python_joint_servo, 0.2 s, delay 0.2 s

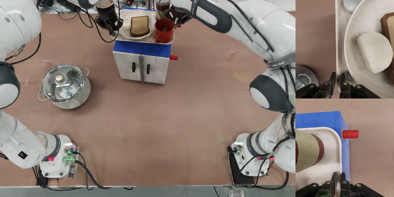R joints 67 25 -42 -82 22 104 35, 551 -113 344, 1 8 -100, -16 -98 -8, 8. L joints -38 11 5 -95 -1 106 -23, 516 194 339, -2 1 -100, -15 -99 0, 11. Camera -89 23 1036, 35 0 -94, -1 -100 0
right.servo_j([1.173, 0.435, -0.732, -1.423, 0.380, 1.820, 0.615])
right.gripper.move(0.008)
left.servo_j([-0.672, 0.190, 0.087, -1.662, -0.021, 1.850, -0.395])
left.gripper.move(0.011)

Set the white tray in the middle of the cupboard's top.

right.servo_j([1.172, 0.439, -0.730, -1.411, 0.385, 1.813, 0.611])
right.gripper.move(0.000)
left.servo_j([-0.672, 0.197, 0.087, -1.649, -0.026, 1.851, -0.394])
left.gripper.move(0.000)
